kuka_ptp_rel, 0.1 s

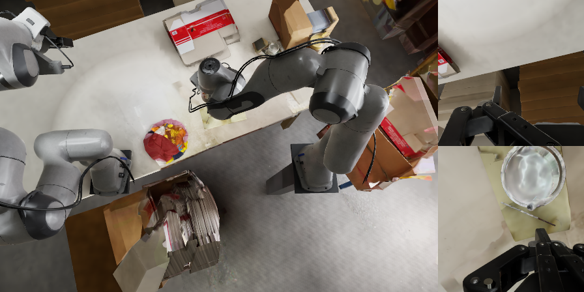R joints 64 15 -1 -130 1 146 -28, 239 6 100, -1 1 -100, -100 2 1, 0. L joints 2 -64 9 -160 4 126 4, 350 537 418, 50 1 -86, -2 100 -1, 88. Camera -247 -8 1247, 25 -2 -97, -2 -100 1

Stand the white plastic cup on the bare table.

R: PTP_REL {A1 0.00, A2 0.00, A3 0.00, A4 0.00, A5 0.02, A6 0.00, A7 -0.05}
R: GRIP(40.0)
